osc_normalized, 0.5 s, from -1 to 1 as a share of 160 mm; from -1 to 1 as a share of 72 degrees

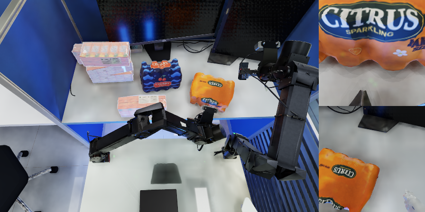R 248 -343 312, 70 -1 -71, -1 -100 1, 87. L 196 -213 27, 87 -23 -43, -26 -96 -3, 0. Camera -181 38 828, 47 -2 -88, -3 -100 1

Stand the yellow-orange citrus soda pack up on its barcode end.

[0.000, 0.000, 0.000, 0.000, 0.000, 0.000, -1.00, 0.128, -0.053, -0.141, -0.013, -0.042, 0.006, 1.00]
